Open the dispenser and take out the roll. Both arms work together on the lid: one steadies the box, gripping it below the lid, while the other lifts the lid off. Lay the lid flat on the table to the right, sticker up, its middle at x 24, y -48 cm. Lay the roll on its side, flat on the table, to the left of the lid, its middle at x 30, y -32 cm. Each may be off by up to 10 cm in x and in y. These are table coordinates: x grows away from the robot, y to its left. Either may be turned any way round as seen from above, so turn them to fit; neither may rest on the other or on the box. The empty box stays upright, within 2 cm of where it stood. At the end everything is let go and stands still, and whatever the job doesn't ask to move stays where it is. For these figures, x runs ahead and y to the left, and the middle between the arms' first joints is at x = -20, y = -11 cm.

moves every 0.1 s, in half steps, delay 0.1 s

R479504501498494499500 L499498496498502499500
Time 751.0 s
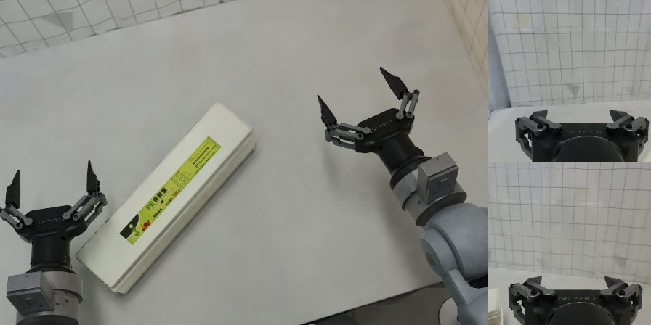C573 R539709346460528588591497542103e608687200 L431713315483527595598500518102e452684152

R460506502498486499500 L500496492
R427510502497474497500 L500490485496506501500
R404516502493468496500 L501490480494508500500e464472480
R390514500493464496500 L497482470493510502500e458462472
R389514498493462494500e520530605 L500482461491512502500
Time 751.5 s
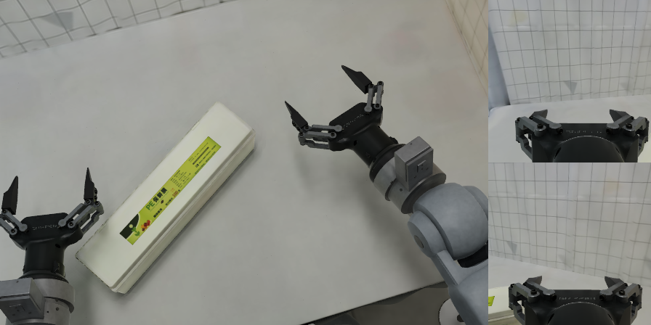C573 R520712345443533575579498561103e610692212 L431712310488532594599500513102e447679148

R392514494494462492500e517526610 L503480455489514503500
R394512493494462492500 L504480453489514503500
R400512488492464492500 L506480452489514503500
R404512487492464490500 L507484448489512503500
R407510484495464488500 L509484449489512503500
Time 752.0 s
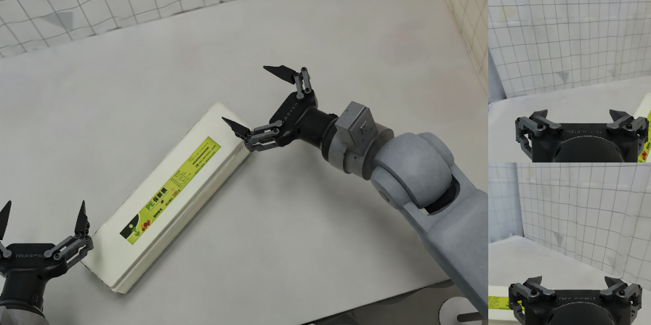C573 R493716342424542549554499584103e611697239 L432708298498541591600502501102e441666139

R415510484495464488500 L509488449489514503500
R423510480495464486500e491490620 L511490449490514506500
R431510480496466484500e489482621 L511494449490512506500
R440510476496466482500 L514496448491514504500e496430474
R447510474496466482500 L513500450491514504500e498432477
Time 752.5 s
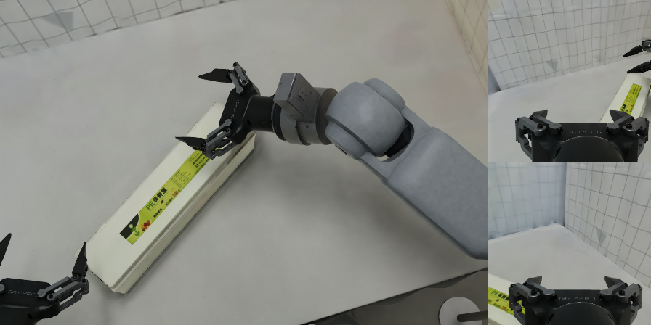C573 R474718335419554521525499597103e608693269 L435707284507550586599505489102e441650132

R457508476497468481500e523396672 L515508450490514506500
R470512480500468475500e512380668 L517512451490514506500
R480514482503466474500 L515520452490514506500
R481512478502468476500 L514524456492514506500
R487510480504470476500 L512534464493516504500
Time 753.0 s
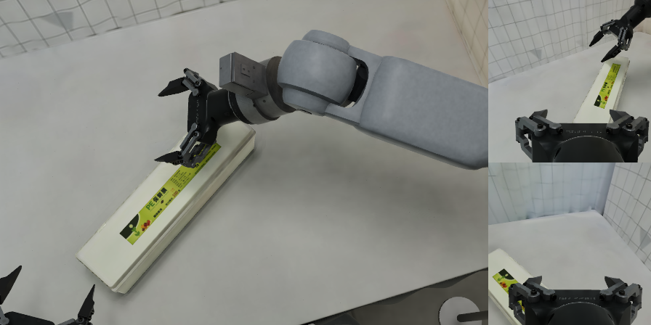C573 R465719327427568497495500600103e605672302 L440711272515557581597508476102e440637128

R490508477504468476500 L511544468493516504500
R493508480506470477500 L507552475494514507500
R497508481506470477500 L508554479495514505500
R502508478509470475500e440414557 L505556489495514503500
R504506485510470476500e437414550 L503556495495514503500
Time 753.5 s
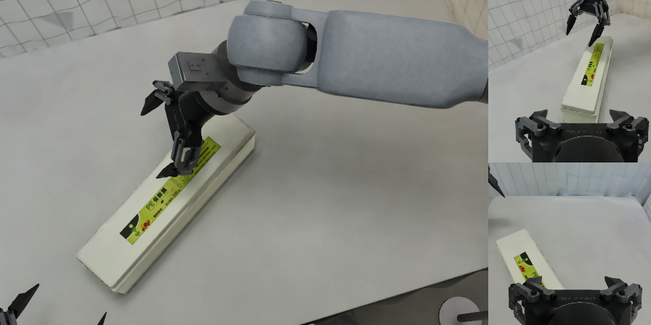C573 R463722320446582482468500595103e593651320 L442722267523562575592511463102e434635130

R507506481510470476500 L502558501497514503500
R508508484512470478500 L499556504497514503500
R511508482514470479500 L496556507497512503500
R515506483514472479500e434418522 L497552510499510502500
R517506484516472479500e433412518 L496544507499508502500
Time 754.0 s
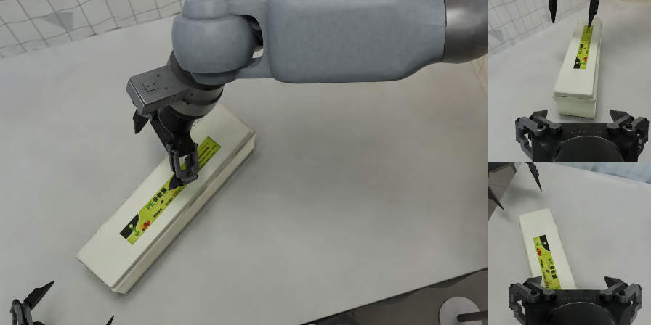C573 R466723313468592478444501583103e578635328 L443736268530563571587513452102e424642136

R521506489518470478500 L494536507498506501500
R521506485518470480500 L496524507
R518506486517472484500 L497520505499504502500
R516506488514478487500 L498512501
R514504487511484490500e460452496 L498504501
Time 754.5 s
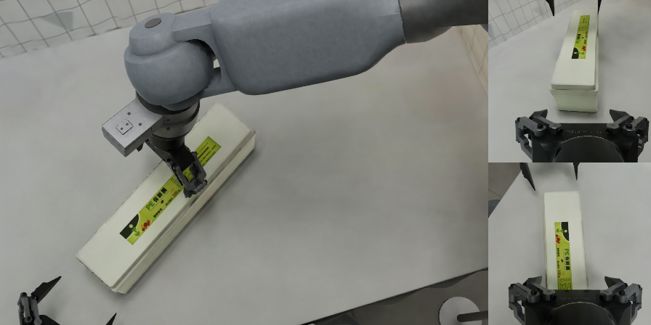C573 R470725310488598486426500567103e564620329 L442741270532565569585513449102e419646139

R508502494505490495500e476464496
R506500502503496497500
hold
hold
hold
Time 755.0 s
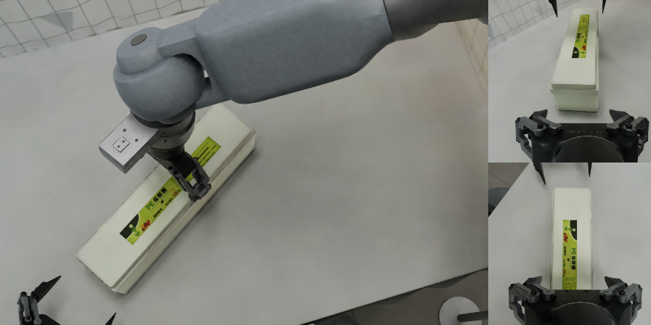C573 R471725309491599488423500564103e560616329 L442741270532565569585513449102e419647140

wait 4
R501512498 L504512509
R499526498 L508524519
R498544493 L511534528
R498554493 L516538535
R498550491 L518532536
R498542493e484514498 L516522533
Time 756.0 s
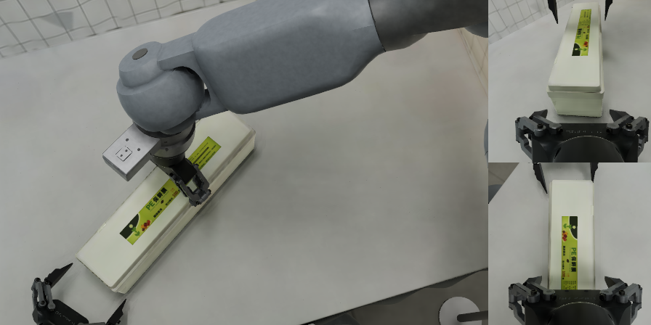C573 R471734308491599489423500564103e558620329 L445749277532564569585513448102e416655145

R495532495e484508498 L513514528
R497528495 L510508523
R497516495 L505506512500500500460
R499508496 L501502504501500498460
L498502499500500500460
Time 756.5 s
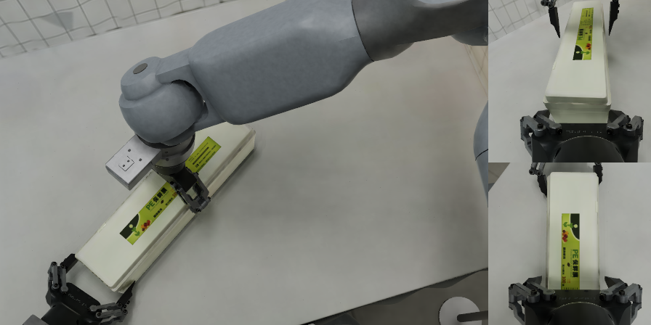C573 R470739307491599489423501564103e556623329 L448751282533564570584513448092e415660149

L498502499500498500460
L498502499500498500460
L498502499500500500460
R501502498500500500460
R500500500500500500460
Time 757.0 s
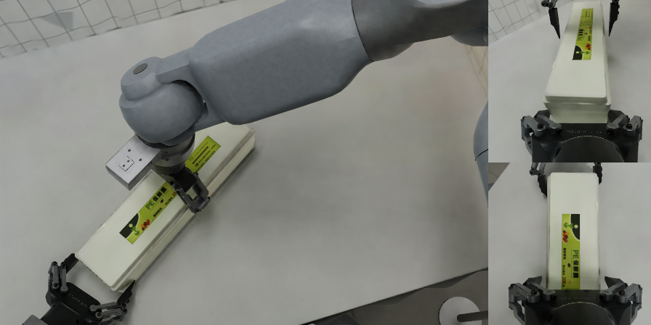C573 R470739307491599489423501564095e556623329 L448751282533564570585513448092e415660149

R500500500500500500460
R501500498500500500460
R501500498500500500460
R500500500500500500460
R500490500
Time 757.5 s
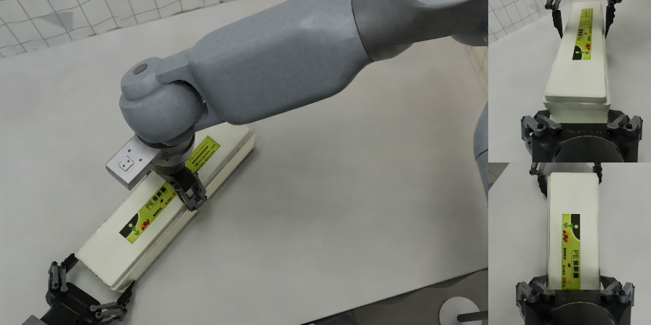C573 R470739307491599489423501564090e556622329 L448751282533564570584513448092e415660149

R500482500
R500470500
R500468500
R498470499
R501476498e500470500
R500480500e498470499
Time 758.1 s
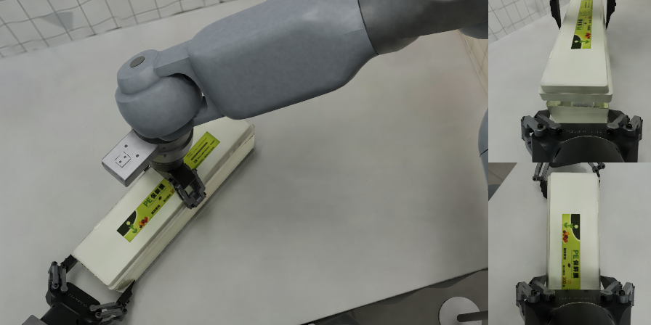C573 R470733307491599488424501564090e556619329 L448751282533564570584513448092e415660149

R501482502
R501484498
R501482498
R498482499
R498488499
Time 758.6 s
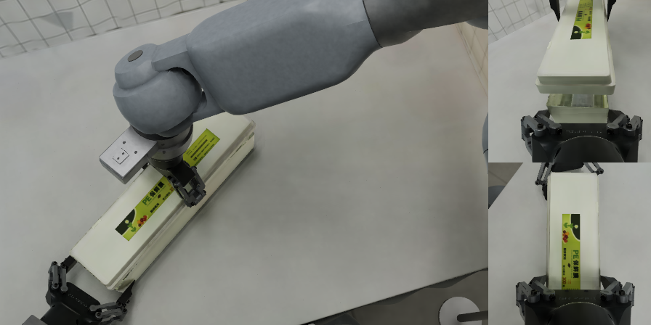C573 R470730308491599489423500564090e556615328 L448751282533564570584513448092e415660149

R501494498e499486498
R501496498e498486499
hold
hold
hold
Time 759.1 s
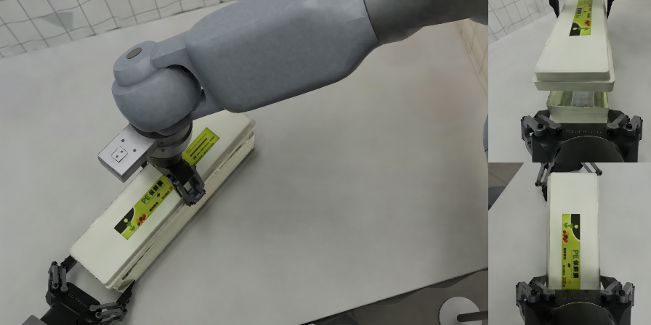C573 R470729307491599489423500564090e559613328 L448751282533564570584513448092e415660149

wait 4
R516496508500506500490
R530492518500514500490
R557490536500528500490
R575488546499536502490
R586492550500540500490e583452493
R590496551501540498490e566436486
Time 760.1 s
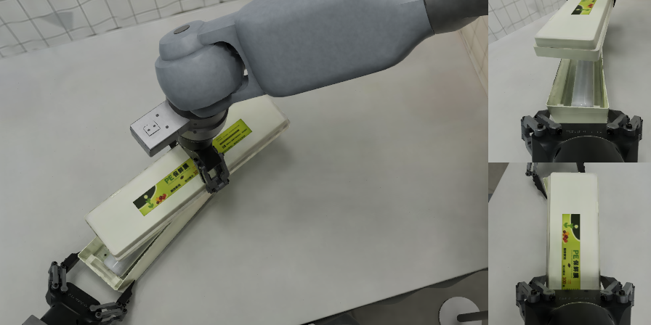C573 R484727315487599490442501581090e572610328 L448751282533564570584513448092e415660149

R593500555502538499490
R593502555502538499490
R593504549501540498490e569468481
R590504551501540498490
R592508553500538500490
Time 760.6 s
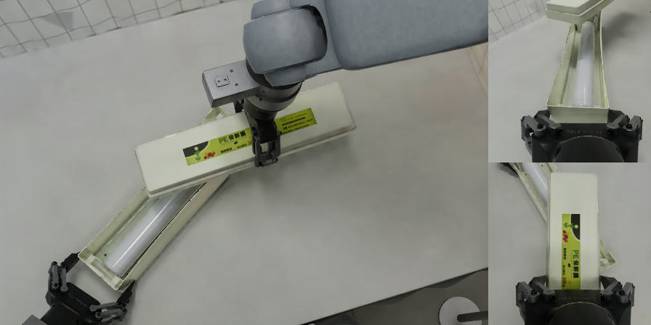C573 R506727329486599496473500596090e590601324 L448751282533564570584513448092e415660149

R590510551500538500490
R590512551500540500490e559488474
R590512551501540498490e554488475
R592516553501540498490
R589518554500542500490
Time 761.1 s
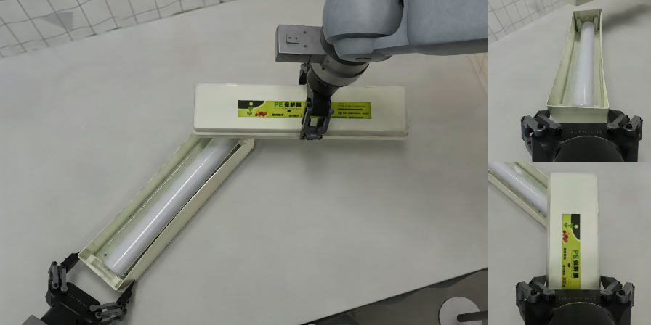C573 R528730341485599501508500600090e605599318 L448751282533564570584513448092e415660149

R589522554500542500490
R590526552501540498490e532500480
R590532551501540498490e522496485
R589532554501540498490
R588540552501542498490
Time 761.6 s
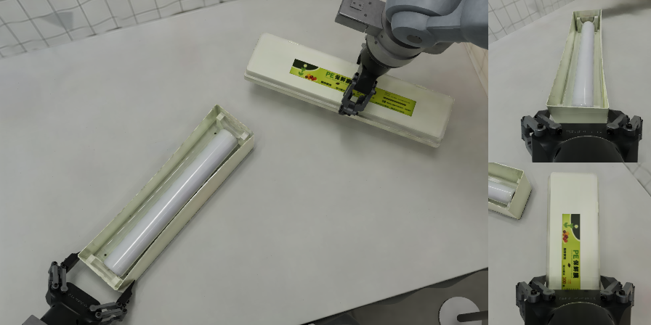C573 R548736353486599506542500591090e615602314 L448751282533564570584513448092e415660149

R584548549500542500490
R572560540500530500490e494518509
R565568538501518498490e474514520
R542558521499506496490
R523546508
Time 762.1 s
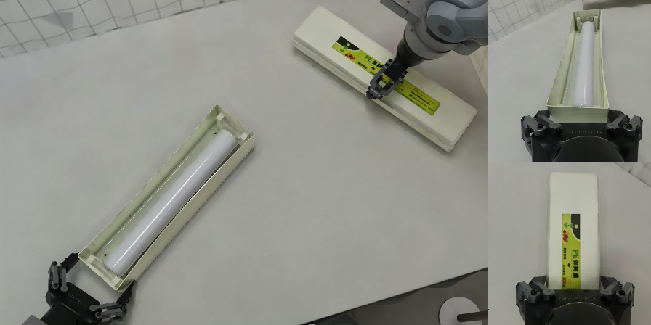C573 R564750362488599509561500579090e615606314 L448751282533564570584513448092e415660149

R506530502
R504522501e469494517
R501510502e472488513
R507502504
R505500505
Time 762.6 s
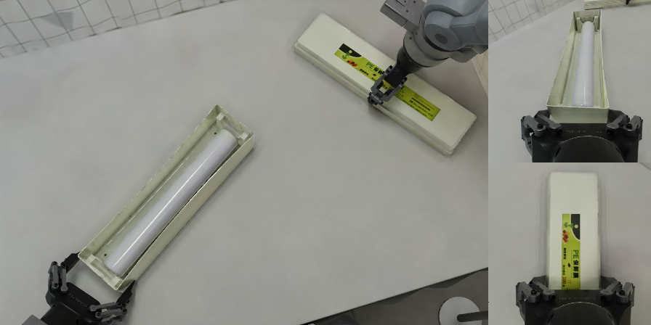C573 R564755362488599508561500579090e611607317 L448751282533564570584513448092e415660149

R503500503
hold
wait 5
R499500502500500500514
R499500502500500500512
R500500500500500500511
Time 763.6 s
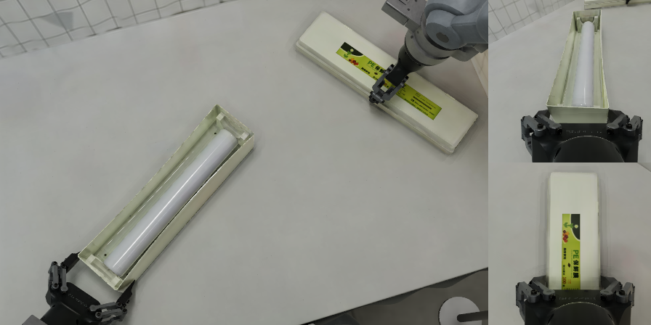C573 R565755363488599509561500579097e611607317 L448751282533564570584513448092e415660149

R499500498500500500505
hold
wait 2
R500480500
R500460500
R484432492500494500500
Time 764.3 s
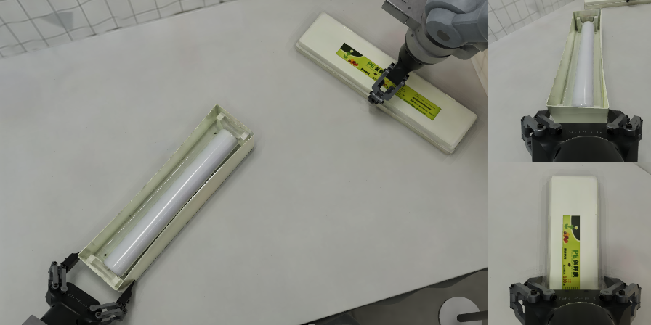C573 R564751363488599509561500579101e611604316 L448751282533564570584513448092e415660149

R467416477500488500500e491426485
R441426466499474502500e466426495
R429448456500464500500
R422466449500460500500
R415472445500460500500
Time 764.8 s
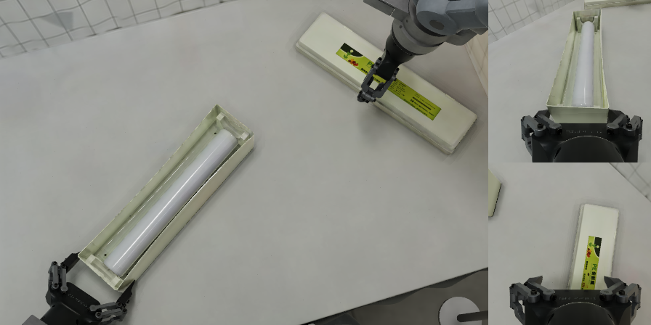C573 R551735355487599506542500591101e605591315 L448751282533564570584513448092e415660149

R413478446500460500500e424460515
R411484446500458500500e415462517
R419488448499458498460
R415490445498460499460
R410494448500460500460
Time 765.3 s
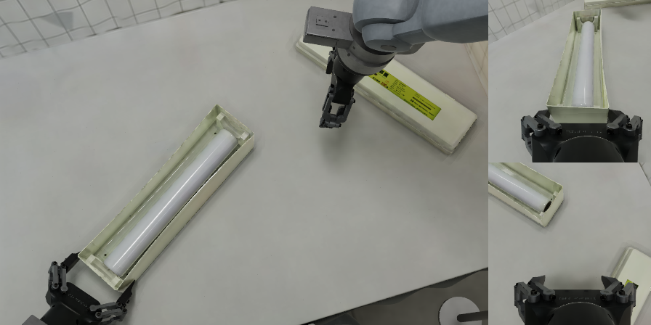C573 R529731342485599501507500600073e588584318 L448751282533564570584513448092e415660149

R414498442500460500467
R413500444498460499479e421496510
R413500444498460499489e423502509
R412502450500460500500
R412504450500460500500
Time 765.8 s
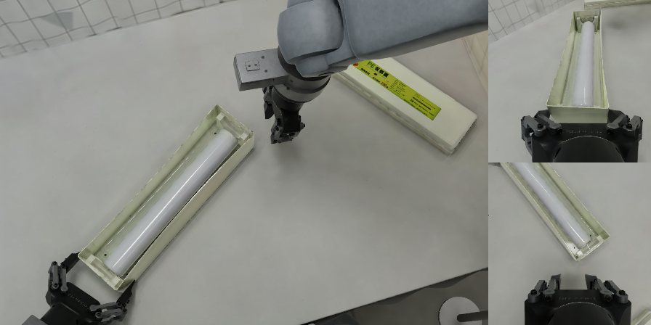C573 R507730329486599495472500596041e570584321 L448751282533564570584513448092e415660149

R412506450500460500500
R412506450500460500500e447536513
R411508452500460500500e457548516
R408510449499462502500
R408512449499462502500
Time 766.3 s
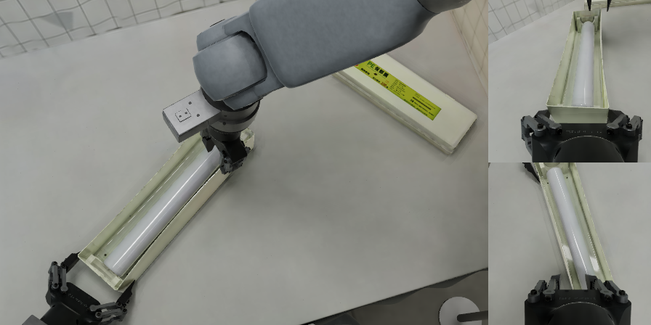C573 R485732316489599491440501580041e555591323 L448751282533564570584513448092e415660149

R411514452500462500500e441552505
R432512466502470501500e472564513
R446510471499482502500
R474506487498492501500
R488504497
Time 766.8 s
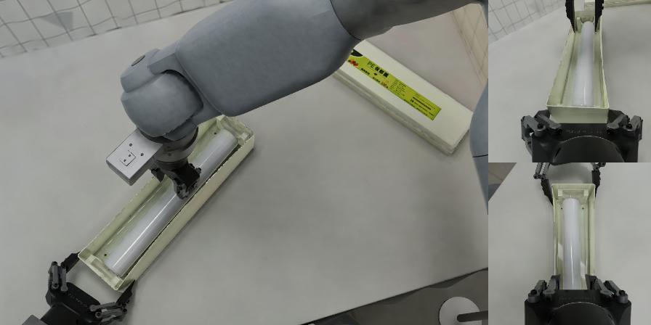C573 R471734307491599489423500564041e545600324 L448751282533564570584513448092e415660149

R499502504
hold
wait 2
R501514504497500495500
R501528504494498490500
R497542503494500492500e499568512
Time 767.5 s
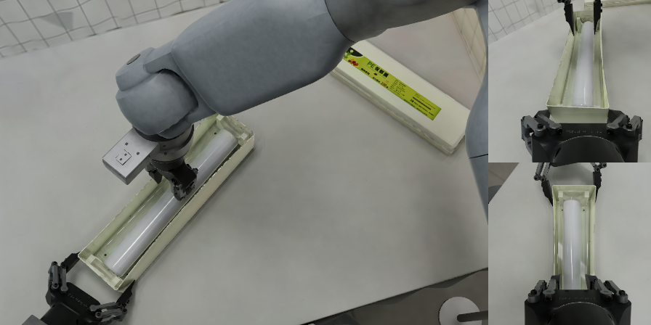C573 R471737308495599486423504563041e545605324 L448751282533564570584513448092e415660149

R494546498495502497500
R499542498
R502534501e507546506
R501526498e511544505
R499520496
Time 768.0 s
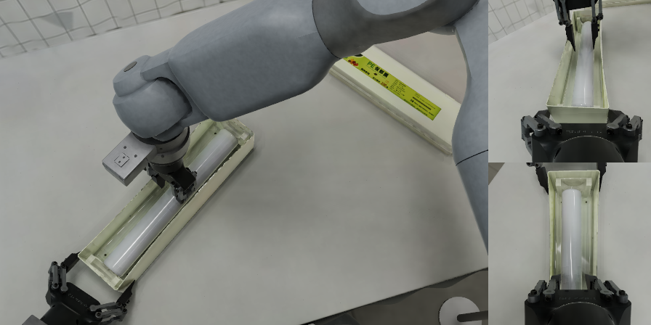C573 R471746308496599484423507563041e545616326 L448751282533564570584513448092e415660149

R498510499
R499506502
R499504502500500500461
R499504502500500500461
R499502502500500500463
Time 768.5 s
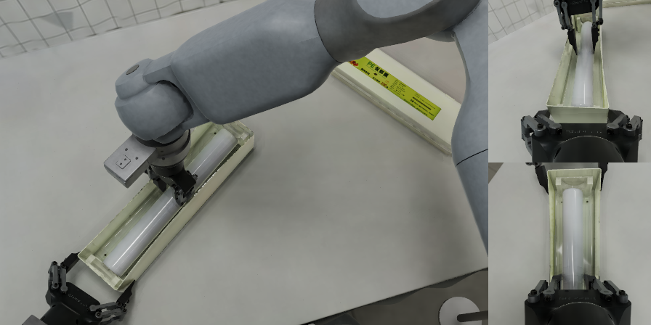C573 R471747307496599484423508564038e546618327 L448751282533564570584513448092e415660149

R499502502500500500463
R499502502500500500463
R500500500
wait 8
R500490500
R498480501
R498458501
R494440500e524480504
R494424500e528474505
R492416498
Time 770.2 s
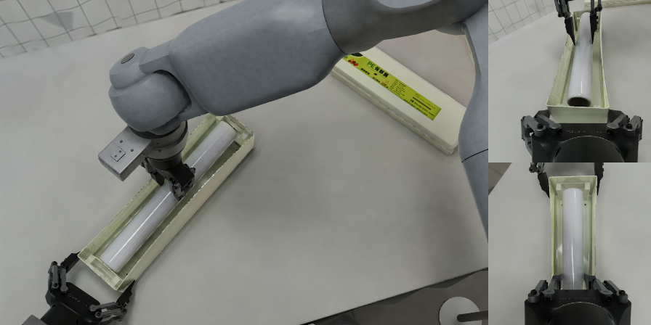C573 R470738308497599484423508564038e548615327 L448751282533564570584513448091e415660149

R494432498
R496452499
R499476496
R499486496
R502494494
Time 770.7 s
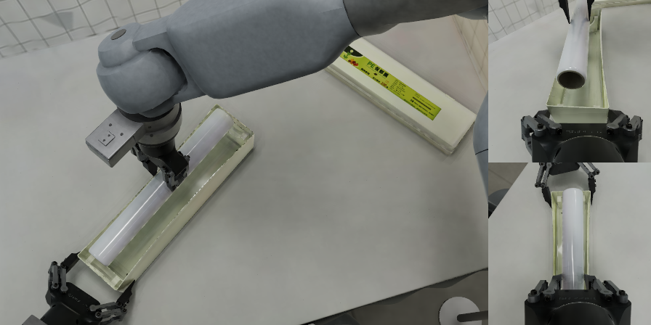C573 R469728309496599484423507564038e551609327 L448751282533564570584513448091e415660149

R502494494
R500494494
R500494494
R501496496
hold
hold
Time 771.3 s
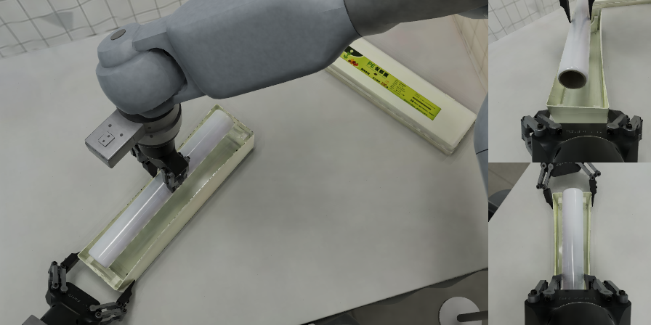C573 R470728308496599484423507564038e552609327 L448751282533564570584513448091e415660149

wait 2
R506492508500508500490
R513484514500514500490
R527478530502526501490
R541476540502534501490
R550482546502538501490
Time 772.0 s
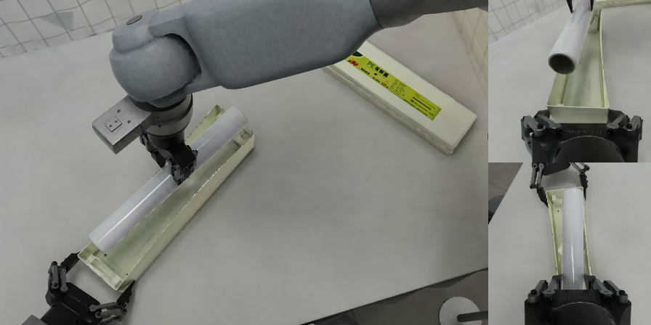C573 R475724313494599485436507576038e558606327 L448751282533564570584513448091e415660149

R550488546502538501490e551454495
R554494547504538501490e534436488
R559496557506536500490
R561502553505536497490
R557506550502538499490e528460487
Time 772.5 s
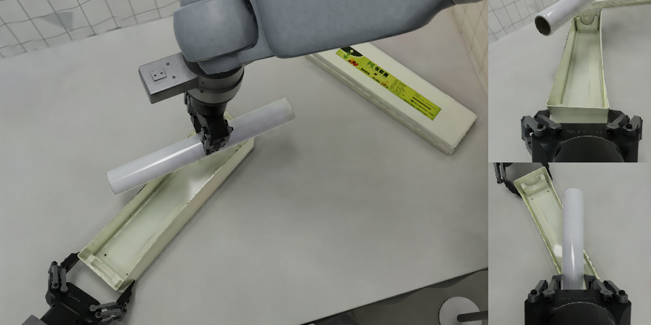C573 R488722325488599490466505594038e571598326 L448751282533564570584513448091e415660149

R557508552502538499490
R560510555502538499490
R557512550502540499490e529482491
R555514550504540499490e525482490
R555516550504538499490
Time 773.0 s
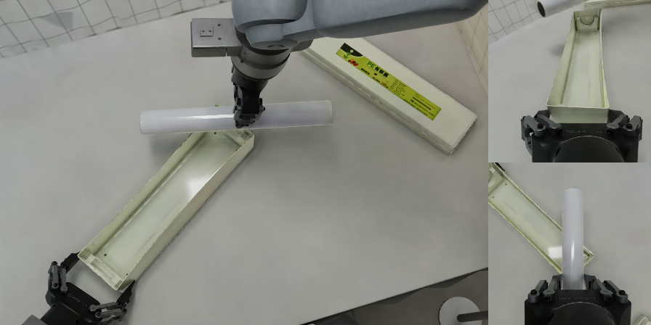C573 R501724338486599497501504600038e579593324 L448751282533564570584513448091e415660149

R556522548502538499490
R554526545502538499490e521502497
R554530547502538499490e511496497
R554530553502538499490
R552532553504540499490
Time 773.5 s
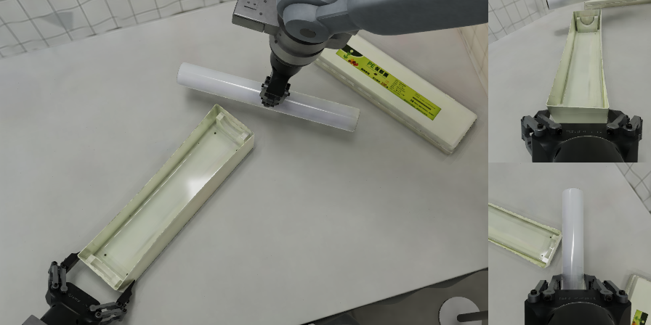C573 R513730349486599503535502594038e585593323 L448751282533564570584513448091e415660149

R550542546504540499490e501510502
R546548539502538501490e486508505
R544556538502528499490
R538564535503520497490
R524558519501512498490e472526513
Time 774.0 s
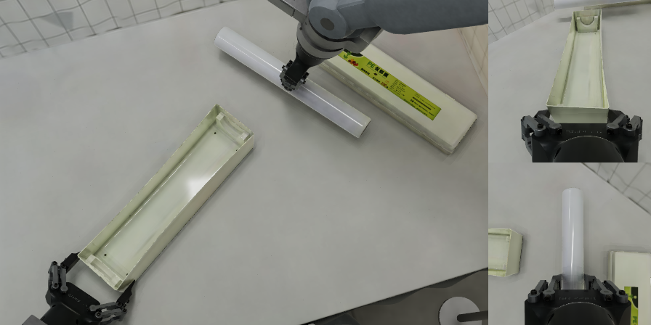C573 R523742358488599509560501580037e585597324 L448751282533564570584513448091e415660149

R512546509e464514509
R505528505
R505522503
R503512505
R501506504e483496502
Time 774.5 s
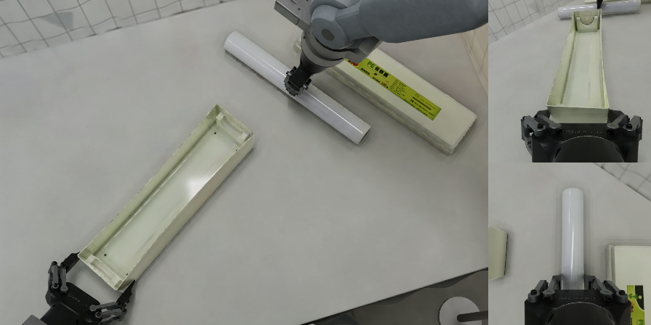C573 R525748359488599509562501579037e581601326 L448751282533564570584513448091e415660149

R501504502e485494500
R503502503
R503502503
R503504503
R503502503
R504502501
R504502501
R504502501
R504502501
R504502501
R504502501
R504502501501500498520 L500500500500500500514
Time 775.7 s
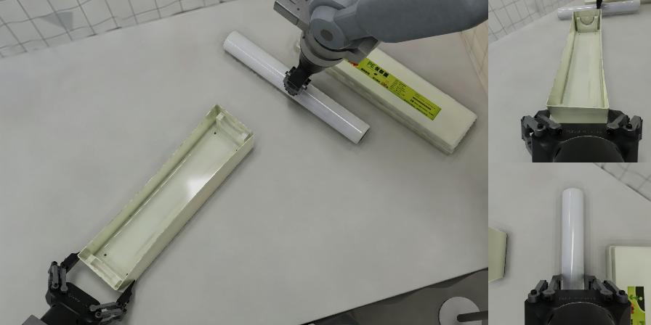C573 R524748359488599509562501579037e579600326 L448751282533564570584513448091e415660149

R504502501501500498520 L500500500500500500511
R504502501500500500518 L500500500500498500510
R500500500500500500507 L509490504
L509490504
L507492504
